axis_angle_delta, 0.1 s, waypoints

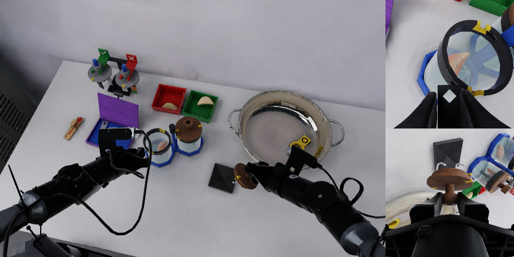R 298 -115 115, 47 48 -74, 2 83 56, 26. L 283 192 115, 66 -23 -72, 3 -94 33, 17. Camera 22 -10 796, 47 10 -88, 20 -98 0

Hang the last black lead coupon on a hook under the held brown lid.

right position: 0.0 0.0 -0.1; rotation: -0.33 0.31 0.89 0.4; gripper: 0.0
left position: -1.7 -8.6 2.2; rotation: 0.04 -0.60 -0.80 23.3; gripper: 1.0
